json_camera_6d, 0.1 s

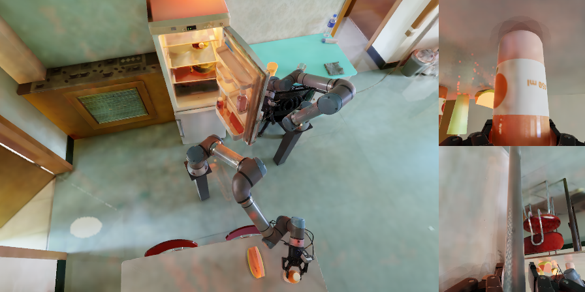R 298 -189 1685, -32 94 7, 93 33 -18, 33. L 407 722 1266, -11 99 -10, 99 11 -6, 65. Camera 1579, 0 -47 -88
{"right": {"position": [0.298, -0.189, 1.685], "rotation": [0.194, -0.003, 0.981, 0.926, 0.331, -0.182], "gripper": 0.033}, "left": {"position": [0.407, 0.722, 1.266], "rotation": [0.046, 0.105, 0.993, 0.993, 0.106, -0.058], "gripper": 0.065}}

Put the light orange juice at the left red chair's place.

{"right": {"position": [0.298, -0.189, 1.684], "rotation": [0.194, -0.004, 0.981, 0.926, 0.331, -0.181], "gripper": 0.033}, "left": {"position": [0.407, 0.725, 1.270], "rotation": [0.045, 0.104, 0.994, 0.993, 0.108, -0.056], "gripper": 0.025}}
